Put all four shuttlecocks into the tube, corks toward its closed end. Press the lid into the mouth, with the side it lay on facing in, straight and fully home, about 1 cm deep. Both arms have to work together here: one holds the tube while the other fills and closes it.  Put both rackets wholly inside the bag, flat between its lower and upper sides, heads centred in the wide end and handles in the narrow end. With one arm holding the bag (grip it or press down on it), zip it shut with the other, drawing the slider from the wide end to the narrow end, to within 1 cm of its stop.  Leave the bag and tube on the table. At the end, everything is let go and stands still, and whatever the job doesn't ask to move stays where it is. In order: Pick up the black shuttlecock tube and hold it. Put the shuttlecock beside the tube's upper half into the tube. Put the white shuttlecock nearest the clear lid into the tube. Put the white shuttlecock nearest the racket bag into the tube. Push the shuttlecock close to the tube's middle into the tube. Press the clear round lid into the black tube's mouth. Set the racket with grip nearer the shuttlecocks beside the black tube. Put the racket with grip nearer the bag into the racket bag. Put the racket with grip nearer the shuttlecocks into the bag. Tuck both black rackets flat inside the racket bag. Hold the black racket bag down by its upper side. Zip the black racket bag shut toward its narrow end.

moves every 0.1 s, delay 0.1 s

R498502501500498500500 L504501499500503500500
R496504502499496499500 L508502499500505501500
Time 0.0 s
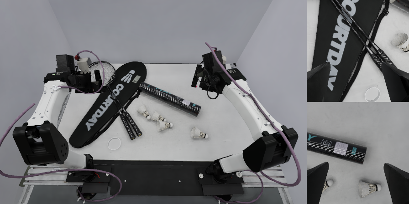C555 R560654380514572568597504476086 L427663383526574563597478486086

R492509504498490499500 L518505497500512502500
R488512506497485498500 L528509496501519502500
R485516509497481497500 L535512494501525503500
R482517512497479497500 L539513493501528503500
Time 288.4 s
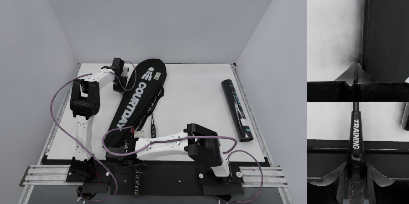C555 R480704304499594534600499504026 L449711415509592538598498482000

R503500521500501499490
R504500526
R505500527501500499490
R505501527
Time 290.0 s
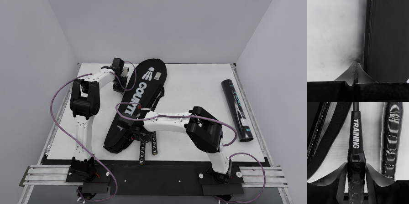C555 R485705337500593537600500501026 L449711415509592538598498482000

R504512521
R502513519
R501513518499500498490
R499512517
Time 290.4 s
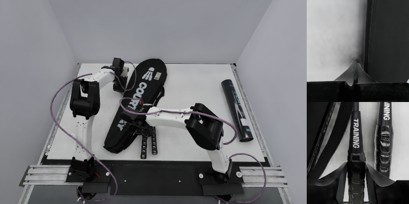C555 R487705343500592538600500501026 L449711415509592538598498482000

R496509516
R495507511
R495506509498500500490
R494506507
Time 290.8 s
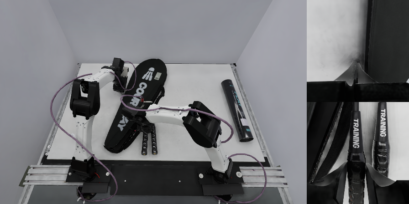C555 R487707348502592539600498500026 L449711415509592538598498482000

R493506507
R493506508497501500490
R494506509
R494506508
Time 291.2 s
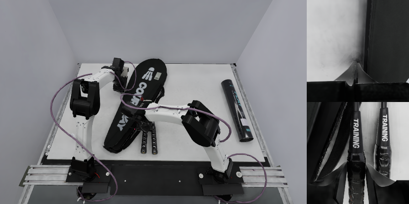C555 R487707350502592539600498499026 L449711415509592538598498482000

R494506505
R494506504
R494506503
R494506503
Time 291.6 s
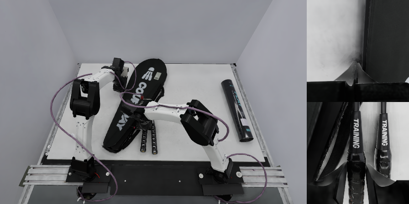C555 R486707351503592539600498498026 L449711415509592538598498482000

R494506503
R495506503
R495506503
R495505503
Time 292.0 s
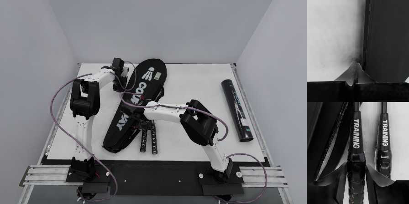C555 R486708351503592538600497498026 L449711415509592538598498482000

R495503503
R496500502
R496499502
R496498502
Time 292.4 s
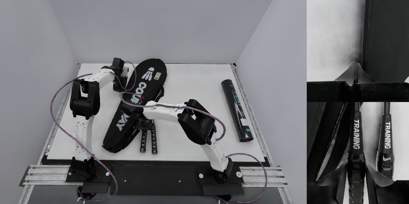C555 R486709352504593536600497498026 L449711415509592538598498482000

R496498502
R496498502
R496498502
R496498502
R496498502
R496499502
R496499502
R497499501
R498499501
R499501500500500501490
R500502500
R500502499
R501503499499500500490
R501503499499500500514
R501502499499500500511
R501502499499500500510
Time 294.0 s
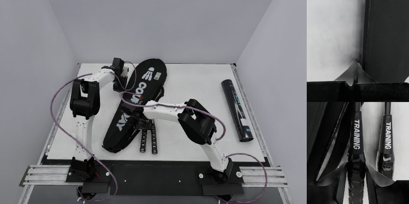C555 R484708353500593537600500500037 L449711415509592538598498482000

R508505493497502498500
R512507488496503495500
R513507487495503495500
R513503487495503495500 L497499500
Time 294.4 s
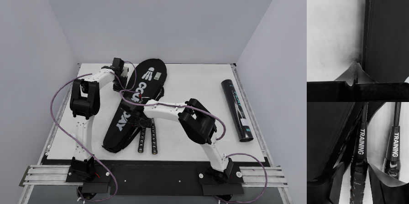C555 R483708355498592539600502501037 L449711415509592538598498482000

R512499488496502495500 L494498500
R510488490497501497500 L489497494498500499500
R508477492498501498500 L484496486497501498500
R506471494 L481497472494501496500
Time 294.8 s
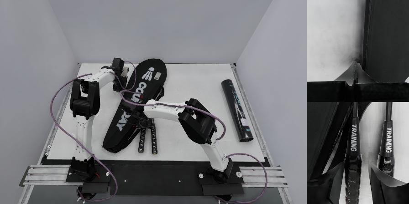C555 R486708353502593536600498499037 L449711415509592538598498482000

R503466495 L481497457491502495500
R501469496 L487494463493502495500
R501473495500501503500 L491495460492504494500
R502478494500500505500 L492498457491504493500
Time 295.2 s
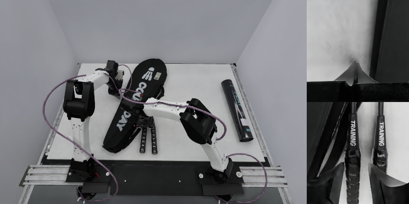C555 R487704352505594535600495499037 L444710406512594532598493483000

R501481494500500505500 L492501458491504494500
R505485488498500510500 L490499455491503494500
R510489481496500514500 L491497454491504493500
R510492482496500514500 L493498458492504494500
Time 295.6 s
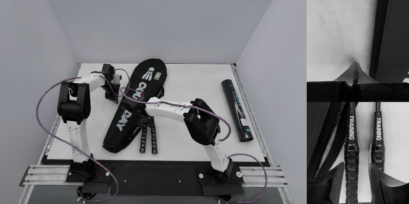C555 R490703349501594533600499499037 L441710394518595524597486482000

R508489481496499519491 L492498455491504493500
R504489481496499524491 L492499452490504493500
R505492481496499521493 L494501455490503493500
R503490480495498523493 L493500452489503493500
